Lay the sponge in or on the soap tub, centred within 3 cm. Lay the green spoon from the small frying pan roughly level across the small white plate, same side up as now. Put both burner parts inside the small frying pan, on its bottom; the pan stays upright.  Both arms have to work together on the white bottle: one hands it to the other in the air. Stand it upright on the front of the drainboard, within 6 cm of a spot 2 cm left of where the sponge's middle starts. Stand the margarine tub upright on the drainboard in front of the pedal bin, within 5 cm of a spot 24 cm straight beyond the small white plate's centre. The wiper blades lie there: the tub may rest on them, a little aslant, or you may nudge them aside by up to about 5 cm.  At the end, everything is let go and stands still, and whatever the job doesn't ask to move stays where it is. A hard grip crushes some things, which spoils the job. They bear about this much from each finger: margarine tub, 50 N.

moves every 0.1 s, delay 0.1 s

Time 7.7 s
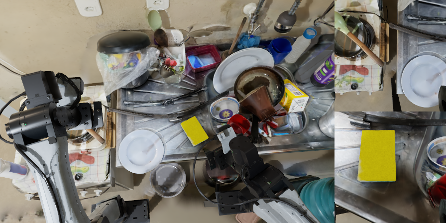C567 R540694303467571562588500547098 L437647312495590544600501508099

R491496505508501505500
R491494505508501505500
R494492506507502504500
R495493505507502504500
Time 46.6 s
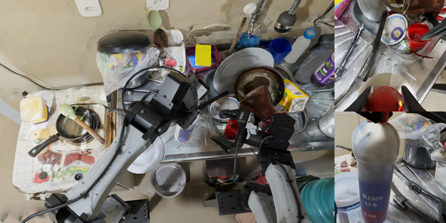C567 R537672313410512541542503591097 L518656322548576544568499427027

L514463504511505490490
L513466504511505490490
L509473503509503492490
L505482501506502495490
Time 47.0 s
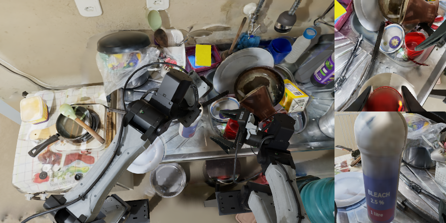C567 R537672313410512541542503591097 L521650323553571546566499425027

L501487499504501497490
L499489498503500498490
L498491498502500498490
L498492499
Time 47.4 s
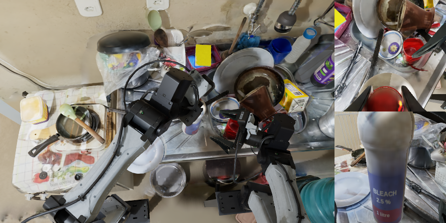C567 R537672313410512541542503591097 L522648323556568547565500424027

L499495500
hold
L499501501
L499502501
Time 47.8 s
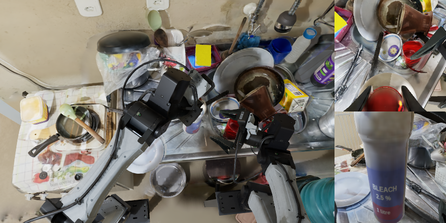C567 R537672313410512541542503591097 L522646323557567548564500423027

L499502501
R495500502 L499502501
R490501504 L499502501
R480502510 L499502501
R472505515
R479505516499504500500
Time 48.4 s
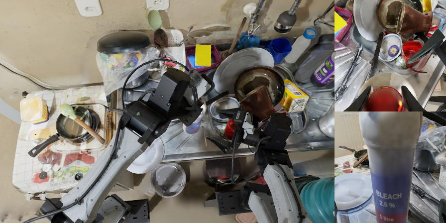C567 R533671313408511538538502592097 L522646323557567548564500423027

R484504520500507500500
R487504520500508500500
R484504517501507500500
R486504516500507500500
